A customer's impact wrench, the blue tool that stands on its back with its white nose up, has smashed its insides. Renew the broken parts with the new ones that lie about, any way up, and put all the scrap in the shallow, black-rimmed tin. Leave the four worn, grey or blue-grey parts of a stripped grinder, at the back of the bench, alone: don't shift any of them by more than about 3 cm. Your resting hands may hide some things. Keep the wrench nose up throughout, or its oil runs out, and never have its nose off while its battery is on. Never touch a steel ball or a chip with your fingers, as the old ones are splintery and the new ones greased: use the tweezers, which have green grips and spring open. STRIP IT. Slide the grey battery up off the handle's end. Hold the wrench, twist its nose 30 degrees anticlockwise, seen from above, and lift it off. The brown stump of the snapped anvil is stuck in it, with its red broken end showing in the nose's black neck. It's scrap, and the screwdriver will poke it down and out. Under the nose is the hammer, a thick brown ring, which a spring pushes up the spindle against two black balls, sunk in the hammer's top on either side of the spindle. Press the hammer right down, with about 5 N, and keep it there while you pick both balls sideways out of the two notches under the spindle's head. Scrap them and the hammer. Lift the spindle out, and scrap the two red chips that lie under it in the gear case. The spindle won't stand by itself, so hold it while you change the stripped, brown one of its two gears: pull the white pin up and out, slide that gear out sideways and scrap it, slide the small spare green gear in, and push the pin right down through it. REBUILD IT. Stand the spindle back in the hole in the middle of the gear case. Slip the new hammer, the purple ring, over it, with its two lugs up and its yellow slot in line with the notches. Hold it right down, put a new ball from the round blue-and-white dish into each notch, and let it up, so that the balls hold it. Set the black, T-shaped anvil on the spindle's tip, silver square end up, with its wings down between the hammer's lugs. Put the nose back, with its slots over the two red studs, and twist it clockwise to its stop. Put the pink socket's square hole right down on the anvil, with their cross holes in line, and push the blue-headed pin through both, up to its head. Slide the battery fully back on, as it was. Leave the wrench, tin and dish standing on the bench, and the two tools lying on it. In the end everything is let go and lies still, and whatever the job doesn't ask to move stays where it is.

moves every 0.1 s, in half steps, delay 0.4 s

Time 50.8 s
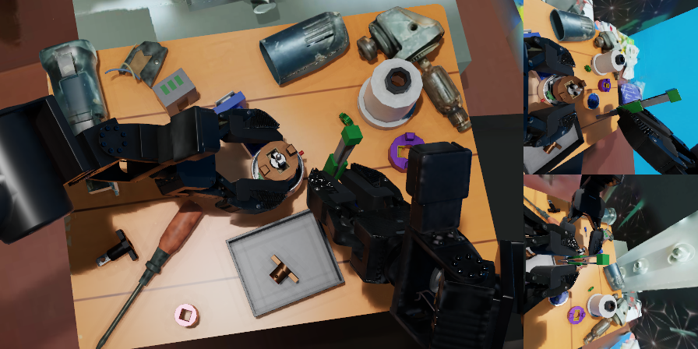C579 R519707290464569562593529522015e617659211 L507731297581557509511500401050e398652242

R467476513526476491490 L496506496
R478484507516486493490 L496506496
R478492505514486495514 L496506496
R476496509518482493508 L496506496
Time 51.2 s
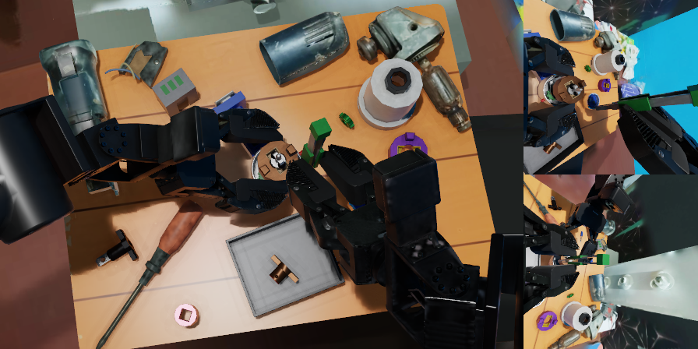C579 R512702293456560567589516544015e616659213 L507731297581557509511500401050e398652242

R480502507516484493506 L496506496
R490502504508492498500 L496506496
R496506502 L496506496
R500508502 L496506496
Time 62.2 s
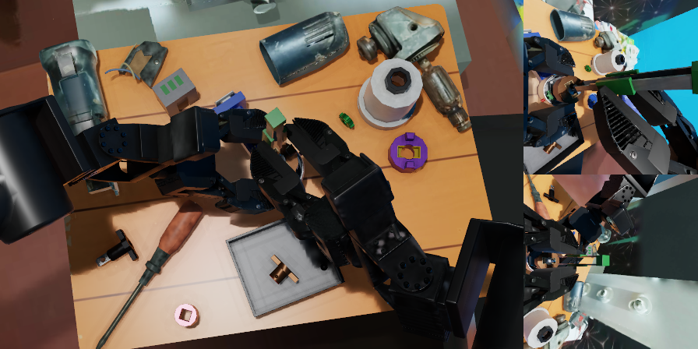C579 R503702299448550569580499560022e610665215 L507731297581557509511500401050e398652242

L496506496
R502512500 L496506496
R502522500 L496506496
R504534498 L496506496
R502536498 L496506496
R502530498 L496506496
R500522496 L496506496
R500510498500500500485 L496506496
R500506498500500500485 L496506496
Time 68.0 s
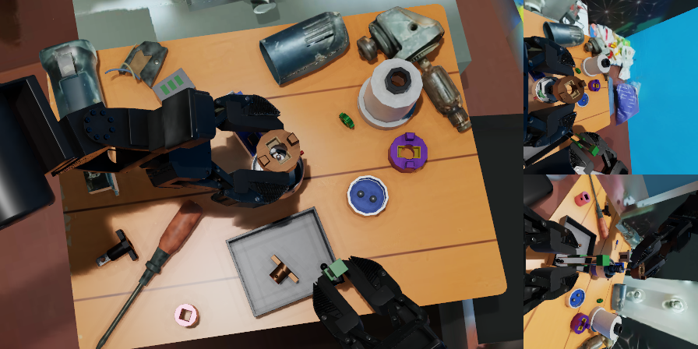C579 R522732264449550570580499560024e622655188 L507715297581558509511500401050e393644242

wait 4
R500486498 L499500470
R500474500 L497500440
R500468502 L497508424
R505462518502496500500 L497524426
R509458532502492500500 L495536430
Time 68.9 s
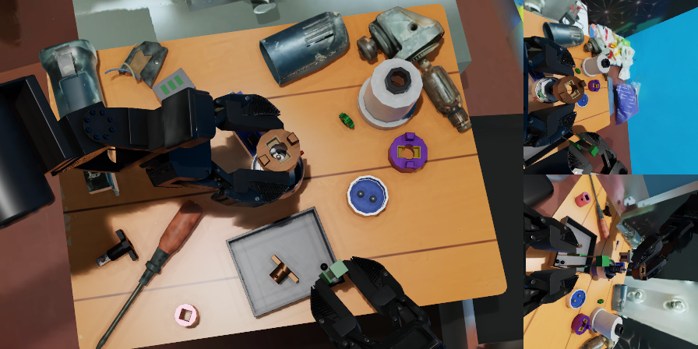C579 R521733263449550570580499560027e621655188 L507715297581558509511500401050e393644242

R512452544504490500500 L495544424
R507466532504494500500 L496532446
R512474542502492498500 L498536450
R516480553500488498500 L498544450
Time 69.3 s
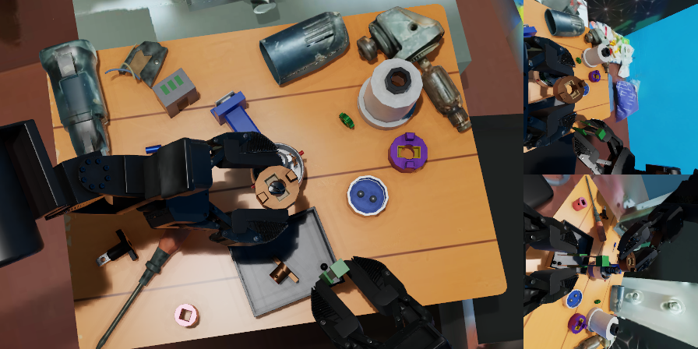C579 R521727264447551568579500561027e624652190 L507716284581557510512501401050e388643237

R523472573504488498500 L495556432e499524468
R518484551504492500500 L496540452e499520474
R522490555504492498500 L497540466
R523492563502488498500 L499546474
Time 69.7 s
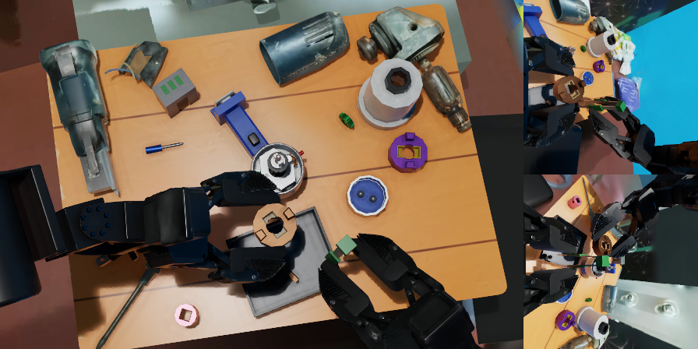C579 R522722269443551564575501566027e627648193 L506721276582557511512502401050e387644233

R527486577504488498500 L497554466
R527492575502488498500 L499544474
R525498567502490498500 L499534486
R523498561502492498500e491516516 L500526492
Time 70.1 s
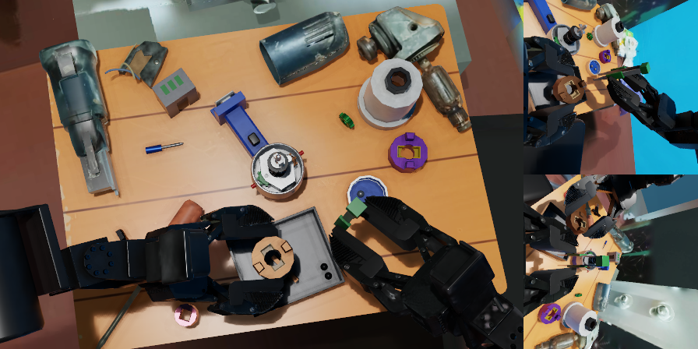C579 R525718278437550560569501572027e628645198 L506729267582557510511501401050e387647229

R518498547502494500500 L500522490
R516496537 L500516492
R513504527502498500500 L500516492
R509506524502496500500 L500518494
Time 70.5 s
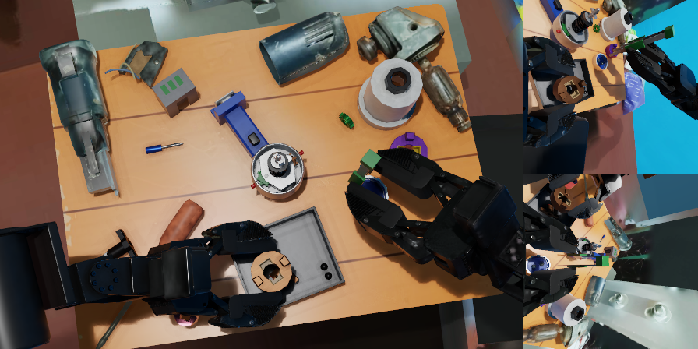C579 R529717291432550554562500578027e628646203 L506737263581557510512501401050e389651228

R511508524502496498500 L500518492
R509506518 L500516492
R507506516 L500514494
R507506514500498500500 L500514494
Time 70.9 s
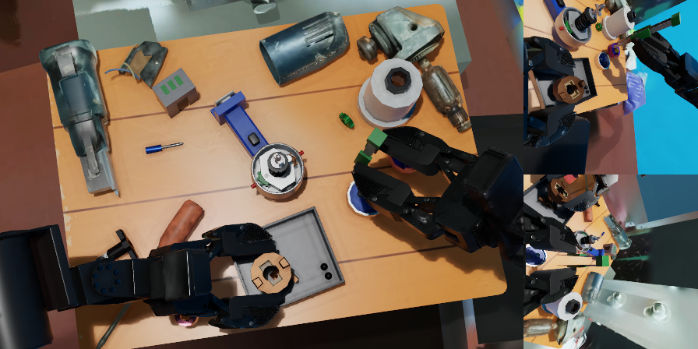C579 R531718298430550551558500581027e626649205 L505740263581557510512501401050e390652228

R507506516 L502514492
R507506516502498498500 L502514492
R504502510 L500510492498500500514
R504500506 L500506494500500500509
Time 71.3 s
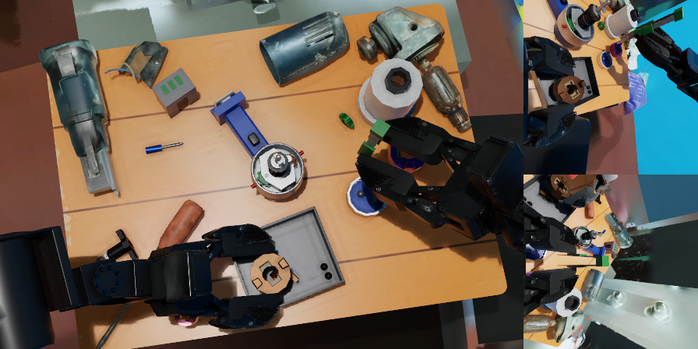C579 R532719300429550549557500582027e625650206 L505742263581557510512501401050e391653228

R504500504 L500506494500502502507
R502500504 L498506494
R502500504 L500504494
R502498504 L500502496
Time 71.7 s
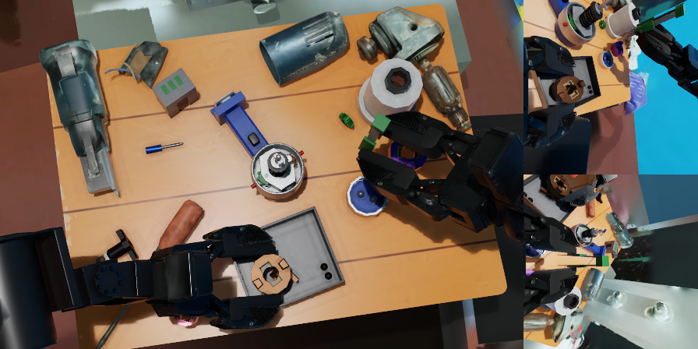C579 R532720302428550548556499583027e624651208 L506743263582557510512501401054e391654228

hold
hold
hold
hold
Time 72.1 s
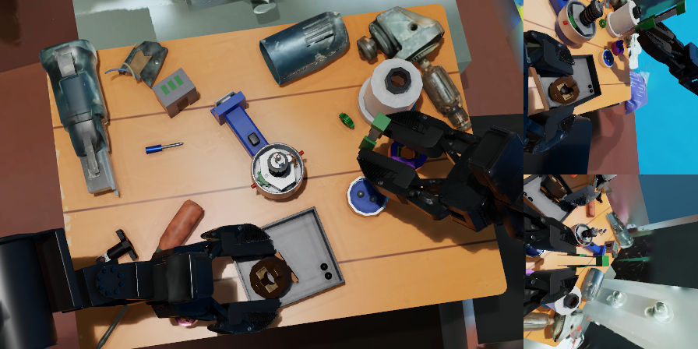C579 R532720302428550548556499583027e624651208 L506744263581558510511501401058e391654228

hold
L492480498
L484460499
L480440503496490500500
L482430505492480502500
L490428504490472504500
L494428506488468505500
L496428506486466505500
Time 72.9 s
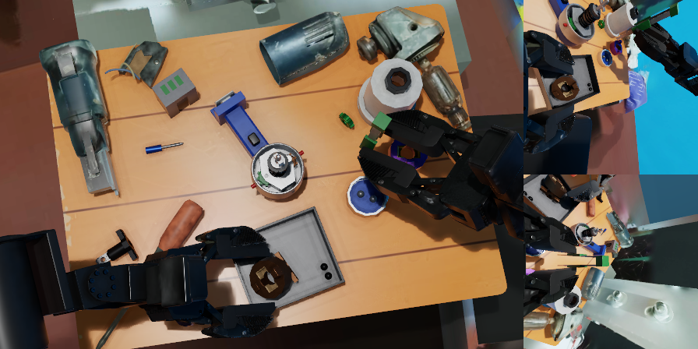C579 R532720303429550548556499583027e624651208 L504741261581558509511500401058e389652227

L496430508486466505500
L498430508486466505500
L498430510488466505500
L501428514488466505500
